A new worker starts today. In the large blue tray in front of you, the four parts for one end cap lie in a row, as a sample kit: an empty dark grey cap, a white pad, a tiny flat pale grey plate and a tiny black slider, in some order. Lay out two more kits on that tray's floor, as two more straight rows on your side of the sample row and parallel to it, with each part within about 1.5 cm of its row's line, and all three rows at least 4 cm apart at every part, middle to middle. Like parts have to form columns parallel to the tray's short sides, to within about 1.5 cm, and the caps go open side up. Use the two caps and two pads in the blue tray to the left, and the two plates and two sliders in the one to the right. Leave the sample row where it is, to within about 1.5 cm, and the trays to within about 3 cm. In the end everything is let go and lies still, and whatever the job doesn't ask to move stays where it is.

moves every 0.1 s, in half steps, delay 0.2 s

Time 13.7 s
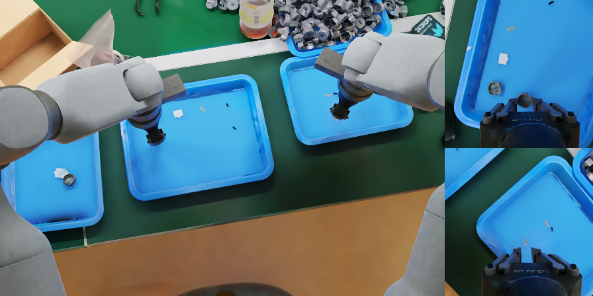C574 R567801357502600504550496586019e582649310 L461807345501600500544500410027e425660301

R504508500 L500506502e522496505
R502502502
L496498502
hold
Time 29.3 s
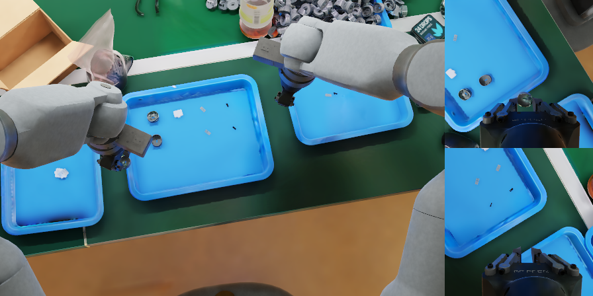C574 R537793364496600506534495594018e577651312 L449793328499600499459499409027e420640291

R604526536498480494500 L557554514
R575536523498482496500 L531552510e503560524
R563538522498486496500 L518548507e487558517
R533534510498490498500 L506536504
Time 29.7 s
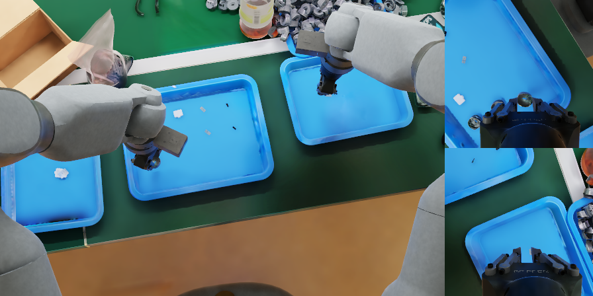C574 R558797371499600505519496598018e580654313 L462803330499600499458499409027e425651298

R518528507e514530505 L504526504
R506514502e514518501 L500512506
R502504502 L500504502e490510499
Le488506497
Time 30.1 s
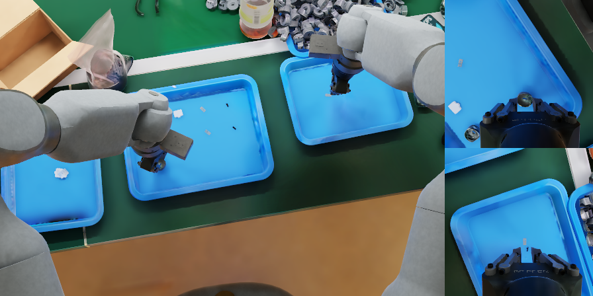C574 R565804373500600504513496599018e581660314 L464810331500600499459499409027e423659300

hold
hold
hold
hold
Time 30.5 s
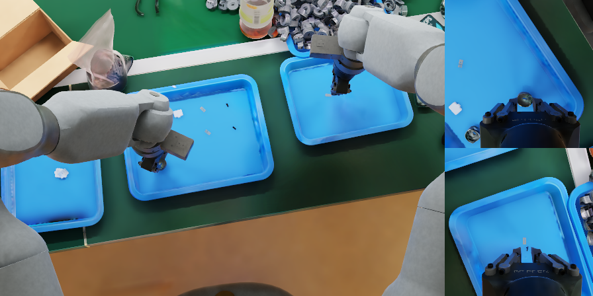C574 R565804373500600504514496599018e582661314 L464810331500600499459499409027e422660300

R494510500500498500500 L500500500500500500514
R488520499 L500500500502500500513
R486532499 L500500500502500500511
R490536501 Le482512497
R496530502 Le480514497
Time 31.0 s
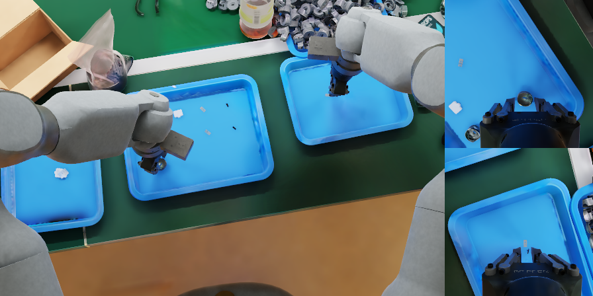C574 R564806373500600504513496599018e581662315 L464810331499600500459499409037e422660300

R498522502
R498510504e508514500
R498506502e510510499
R498506496
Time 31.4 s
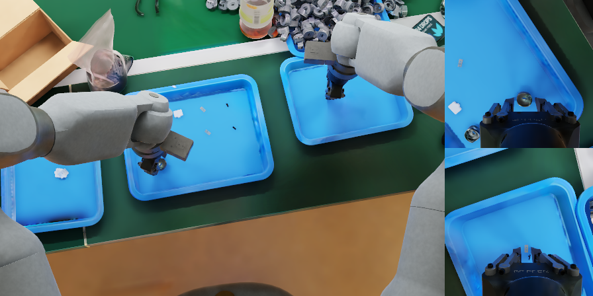C574 R563811373500600504513496599019e580666316 L464810331500600500459500409039e420662300

R500506496
R500506496
R500506496
R500506496
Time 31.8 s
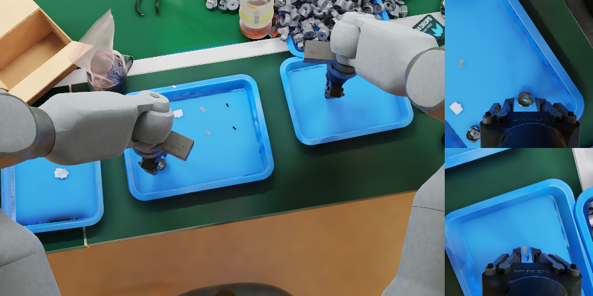C574 R563811374500600504513496599019e581667316 L464810331500600500459500409039e420662300

R500506496
R500508496500498500487
R500508496500498500487
R500508496500500500491
R502506498
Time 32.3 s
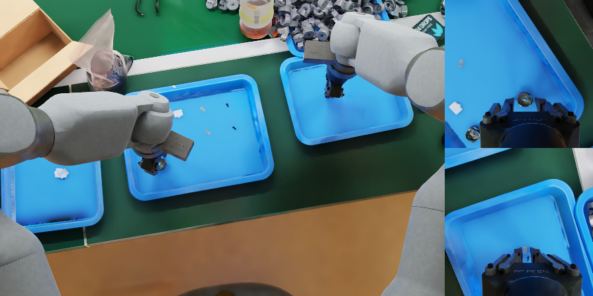C574 R563811374500600504513496599015e581667316 L464810331499600500459500409039e420662299

R502506498
R502504498
R502504498500500498506
R502506498
R502504498
R502504498
R502504498
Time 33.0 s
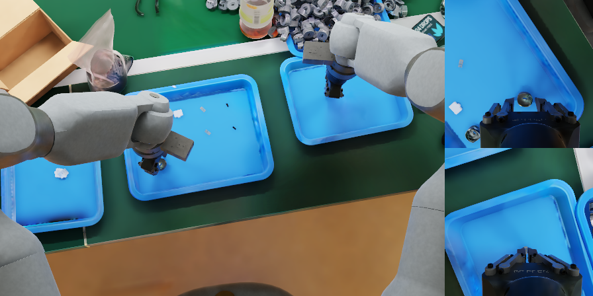C574 R563811374500600504513496599005e581667316 L464810331499600500459500409039e420662299

R500490498 L498490500498502500500
R496474496 L498478500
R477448485500500502500 L488458505502506500500
R457426479 L480444505502508500500
R424426463504500504500 L450438499500510500500e454456463
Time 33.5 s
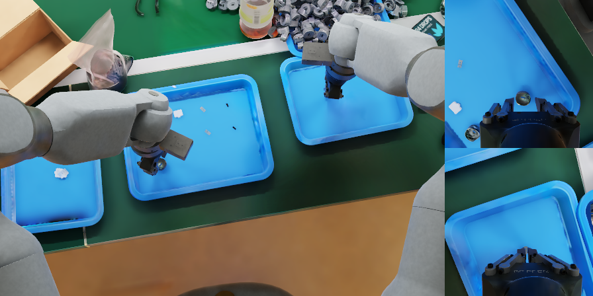C574 R562809372500600504513496599005e581665315 L463807331499600499457499410039e418660298

R401434452e499442482 L428438498500512500500e441456454
R384452435502498504500 L410452496500512500500
R380464437 L404464494500514500500
R380478433502498504500 L392480491498512502500
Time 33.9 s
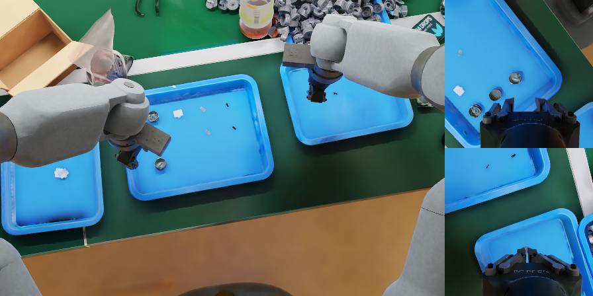C574 R550798366499600505514495599005e582654312 L455797331499600499452499412039e411652292

R380486435 L392488493498512502500
R382498433502500504500e437488508 L394498496500514500500
R380508433504498504500e427496510 L394504500502512500500e445508457
R392520437 L406514498500512500500e454516465
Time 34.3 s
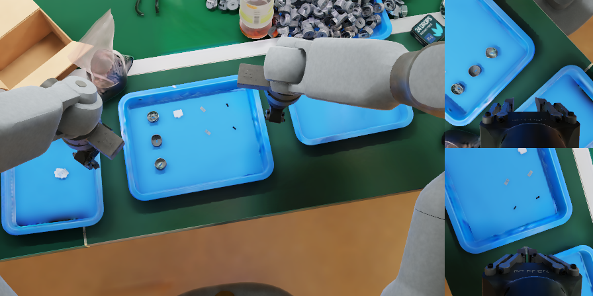C574 R527793354497600507515493599005e577651312 L435792329499600498442498418039e401647283

R396530437502498502500 L416518499500512500500
R413544449 L432524500500512500500
R429550456502500502500 L440530498500510502500
R452550473 L458532499500510502500
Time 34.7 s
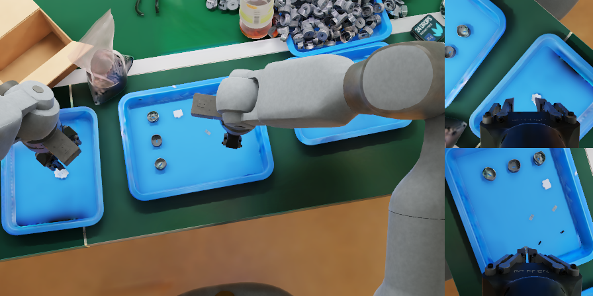C574 R504796342494599510516491598005e564653315 L416794329499600499434499425039e392649276

R467550480502500504500 L470532498500508500500
R482538495 L484528499
R494530498 L490522499498502500500
R498514504 L496510502
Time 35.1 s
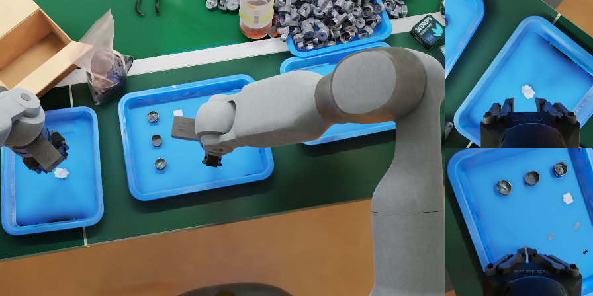C574 R493807335492599511516490598005e556663318 L407801328498600499428498430039e390653276

R500504504 L498502504
R500498504
R500498504
hold
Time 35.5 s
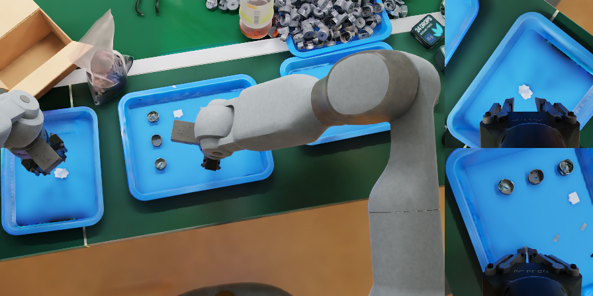C574 R493810335492599511517491598005e555666318 L406803328498600498428497430039e390654277

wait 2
R500498502500500500515 L504504496500498500495
R500500502500500500515 L509508491500496500495
R500500500500500500511 L513518483500494500500
L515524481500492500500
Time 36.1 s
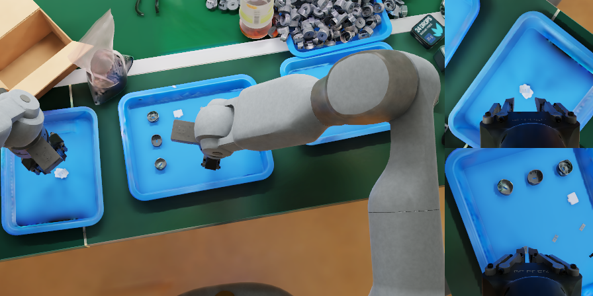C574 R493810335492599511517490598012e555666318 L406804328498600498429498430037e391655278

L511526485500492500500
L509524491
L504518496
L502512498
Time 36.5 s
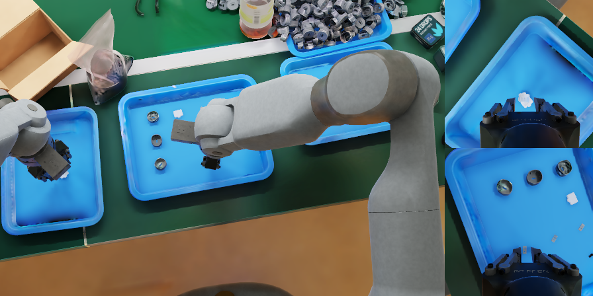C574 R493810335492599511517490598018e555666318 L408808325498600499432498427035e391657279

L500506502
hold
hold
hold
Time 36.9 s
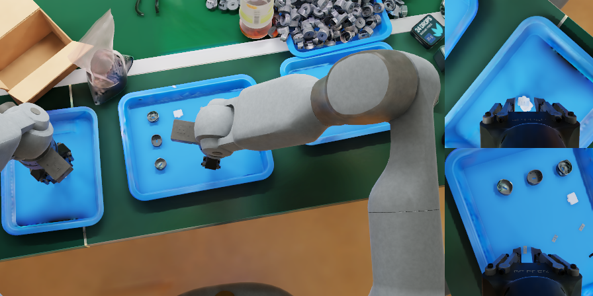C574 R493810335492599511516490598018e555666318 L408810325498600498432497427035e391658279

hold
L500500500500498500474
L500500500500498500474
L500500500500500500481
L500500500500500500490
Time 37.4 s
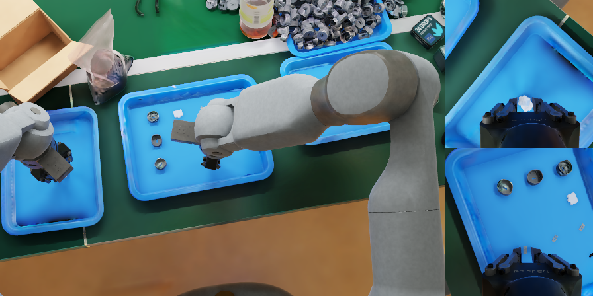C574 R493810335492599511516490598018e555666318 L408810325498600499432498426027e391658280

L500500498500500500490
L500500498500500500490
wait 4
R504484502 L502486502
R506470502 L504472502
R527448516500502498500 L521450509
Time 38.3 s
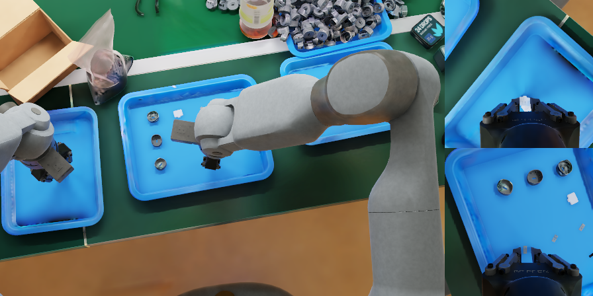C574 R493810335492599511516490598018e556665318 L409810325498600499432498426019e391658279

R547434525498504498500 L537436512500498498490
R579436547498504498500 L571434526
R605446557498506496500 L596438536
R620462561498508496500e551448477 L614454539500500498490
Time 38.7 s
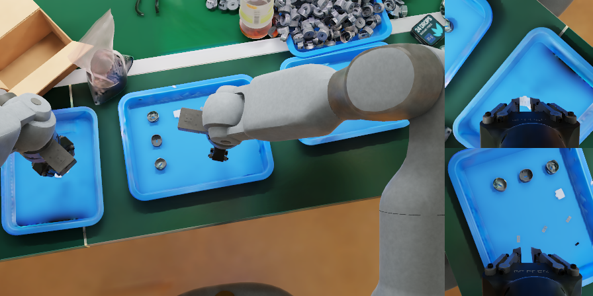C574 R499800338492599510517491598018e561657316 L414800327498600498434498425019e392653278

R620472561498506496500e542456476 L614468541e546500539
R624484566498506496500 L616484543e551514547
R624490570498508496500 L618496541502498500490
R624498568498508496500 L618508543
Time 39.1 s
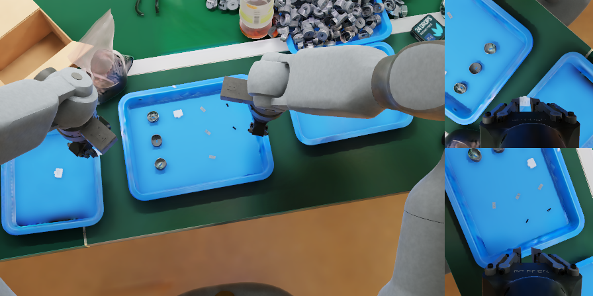C574 R521793349495600508520493598018e572648312 L436792334499600498434498425019e401650285

R622502570500508496500 L616516541
R620512565500508496500 L606528539500498498490
R616520561498506496500 L596536538
R601528550496506496500 L574546531
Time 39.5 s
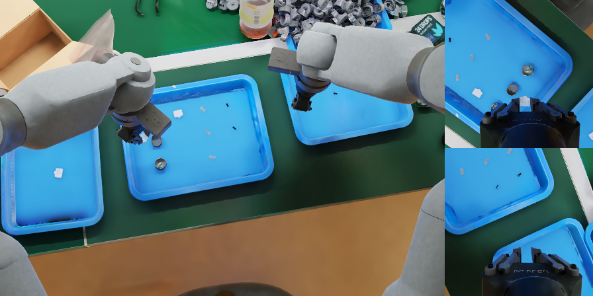C574 R544793362497600507524494597018e580648311 L459794342499600499435499424019e415655295

R587530545498508496500 L563550526502498500490e534568528
R566534534498506496500 L539550518e513568519
R555538525 L527548510
R531534516 L513536509
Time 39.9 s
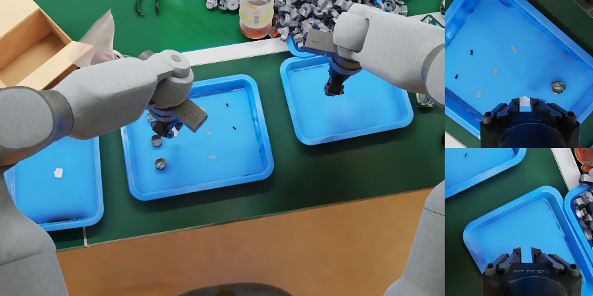C574 R562797371500600505528495596018e583654312 L473803347499600500436499424019e425665302

R520528507498502498500 L508526506
R508516502 L502514504e494520500
R504506502 L502506500e492514500
R502502500
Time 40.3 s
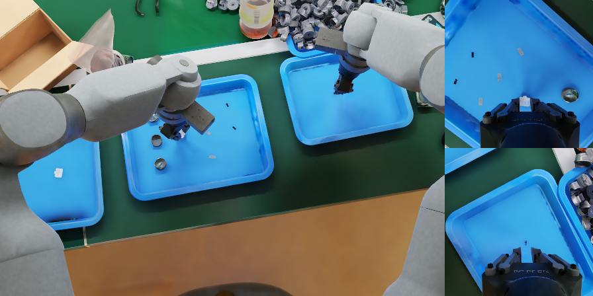C574 R568803374501600504529496596018e583660314 L476809348499600500436499423019e427672304

hold
hold
hold
R498512500 L500500502500498500516
R496522502500498500500 L500500500500498500516
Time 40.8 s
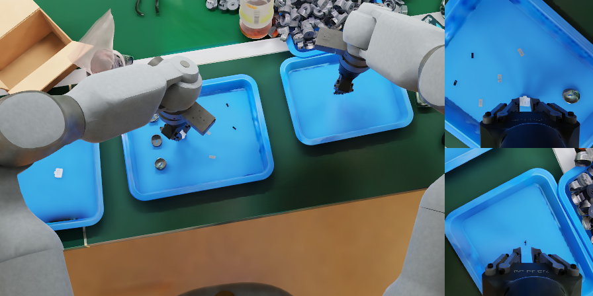C574 R568804374501600504529496596018e583661314 L476810348499600500436499423019e426674304

R496530502500496500500 L500500500500498500513
R496532506500494500500
R496526506
R496520502 Le488510497
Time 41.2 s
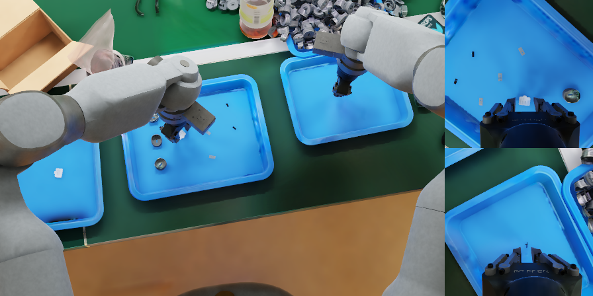C574 R568808374501600503527496596018e582664315 L476810349499600500437500423034e426674304

R498510502 Le488510497
R498504502
hold
hold
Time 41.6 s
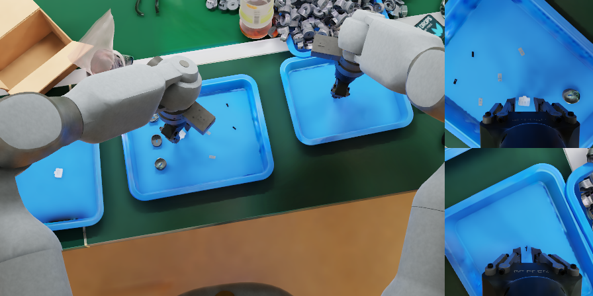C574 R568811374501600503526497596019e581667316 L476810348499600500437499422034e425675304

hold
R498502500502500500482
R498504500502500500482
R498504498500500502489
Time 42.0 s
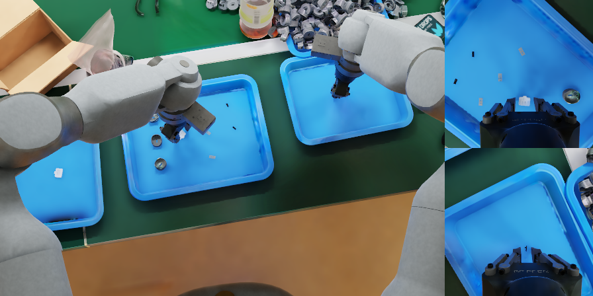C574 R568811374501600504526496596015e581667316 L476810349499600500437500422034e425675304

R500502500
hold
hold
hold
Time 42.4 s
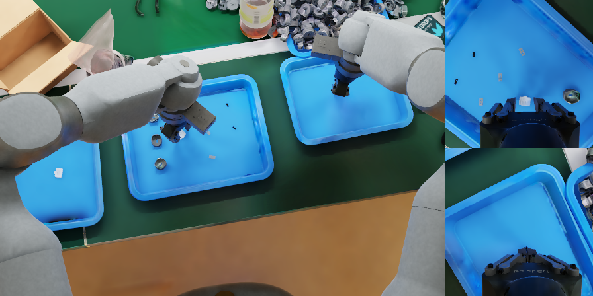C574 R568811374501600504526496596003e581667316 L476810349499600500437500422034e425675303

R498484498 L496484498
R494468498 L494468498500496500500
R475440486 L468442494500490498500
R457420475 L447426487500486498500
R422424457 L407432476500480500500
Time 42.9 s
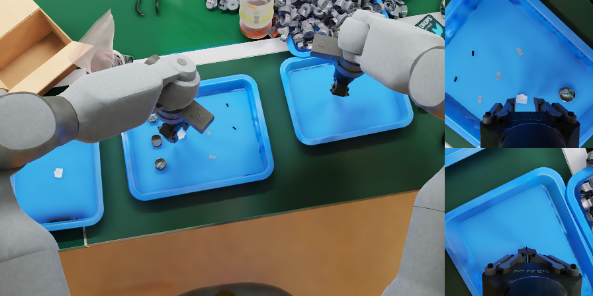C574 R566808373501600504526496597003e581664315 L475806348500600499439499421034e422672302

R399436442498498500498 L390446463500478500500
R382456429 L372468456498476502500
R382470429 L374478456498476502500
R380488427498498502498 L372490456498476500500e408496424
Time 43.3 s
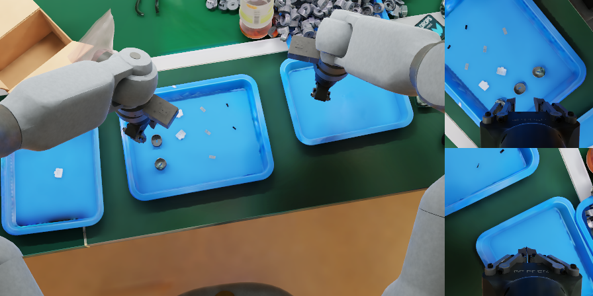C574 R551795364501600503527497596003e579652312 L455794343500600500451500413034e405663292

R380498425 L368496458500476500500e411504418
R386516429496498500498 L372508458498476500500
R390530427e429516516 L380514461498476500500
R411544440e431528516 L392522467500476500500
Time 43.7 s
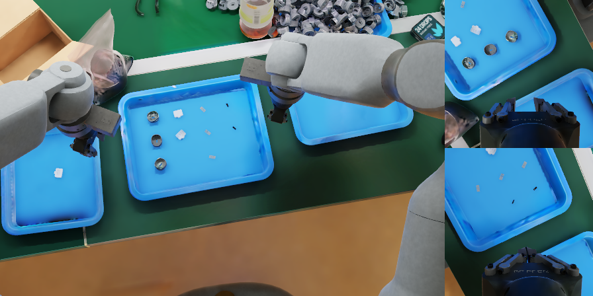C574 R527793350500600502527498596003e571649312 L429792335500600499467499406034e388662278

R429552454 L403528474500476500500
R454556469 L429532482500480500500
R469554480498498500498 L445536487500482502500
R486542495 L469534490500486502500
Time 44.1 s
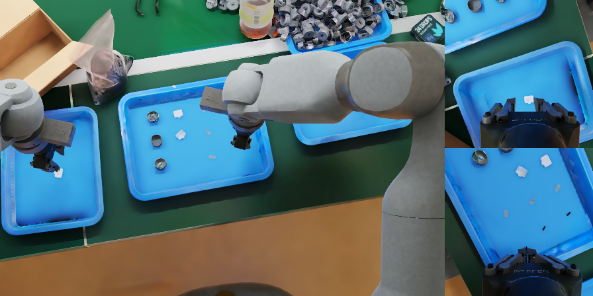C574 R510803339500600501526499597003e559655316 L408797329500600498483498401034e379665267

R494532502 L482530495500492500500
R500514506 L494516498
R502504504 L498506500
R502498506
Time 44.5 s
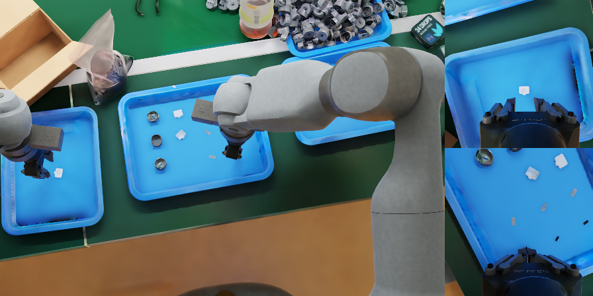C574 R507810337500600500526500597003e556661317 L403803327500600498491498400034e377668265

R502498506
R502498504
R502498504
R500500504
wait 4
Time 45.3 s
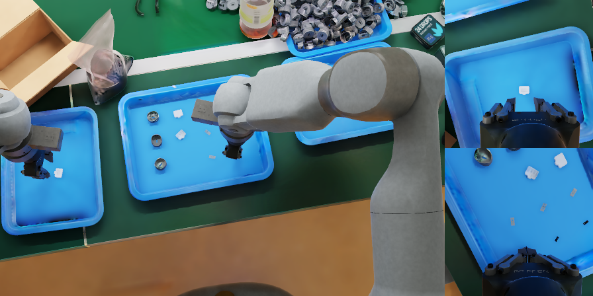C574 R507811337500600500526500597003e556662318 L402803327500600498491498400034e377668266

R500500500500500500518 L506508498500498500500
R500500500500500500518 L512518499
R500500500500500500514 L514526497500496500500
L512530501
L506526500
